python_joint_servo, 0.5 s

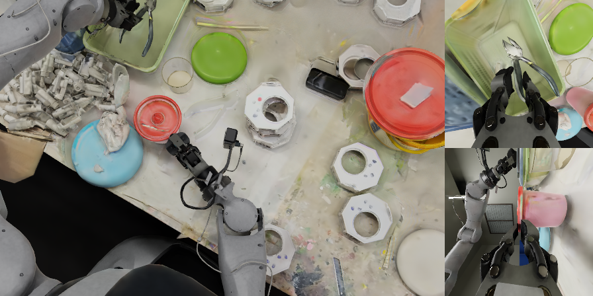R joints -70 -101 54 -55 -3 -18 38, 350 249 111, 25 97 0, -1 0 -100, 5. L joints 18 -28 -4 -56 7 -20 -36, 538 509 126, 48 -12 -87, -25 -97 0, 16. Camera 236 20 1167, 15 11 -98, 59 -81 0
right.servo_j([-1.220, -1.760, 0.946, -0.959, -0.049, -0.319, 0.663])
right.gripper.move(0.005)
left.servo_j([0.306, -0.497, -0.078, -0.986, 0.121, -0.352, -0.624])
left.gripper.move(0.016)

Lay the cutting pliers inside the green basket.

right.servo_j([-1.207, -1.760, 0.946, -0.938, -0.044, -0.328, 0.668])
right.gripper.move(0.000)
left.servo_j([0.324, -0.521, -0.076, -0.951, 0.131, -0.359, -0.589])
left.gripper.move(0.000)
